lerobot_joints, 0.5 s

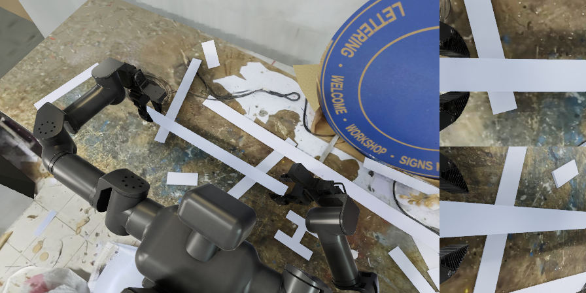R joints -18 -43 22 -137 6 61 79, 354 -94 72, 5 63 -77, 100 -7 0, 70. L joints -50 85 -53 -91 7 0 -82, 396 488 69, -1 -18 -98, -100 6 0, 45. Camera -52 -77 1133, 38 21 -90, 48 -87 0
{"right_j1.pos": -17.8, "right_j2.pos": -42.9, "right_j3.pos": 22.5, "right_j4.pos": -137.4, "right_j5.pos": 6.2, "right_j6.pos": 60.7, "right_j7.pos": 79.3, "right_grip.pos": 66, "left_j1.pos": -49.9, "left_j2.pos": 85.3, "left_j3.pos": -52.8, "left_j4.pos": -91.1, "left_j5.pos": 6.9, "left_j6.pos": 0.0, "left_j7.pos": -81.8, "left_grip.pos": 43}

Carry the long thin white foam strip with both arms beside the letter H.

{"right_j1.pos": -17.4, "right_j2.pos": -42.2, "right_j3.pos": 22.6, "right_j4.pos": -137.0, "right_j5.pos": 6.3, "right_j6.pos": 60.1, "right_j7.pos": 78.7, "right_grip.pos": 28, "left_j1.pos": -49.9, "left_j2.pos": 85.3, "left_j3.pos": -52.8, "left_j4.pos": -91.1, "left_j5.pos": 6.8, "left_j6.pos": 0.0, "left_j7.pos": -81.8, "left_grip.pos": 0}
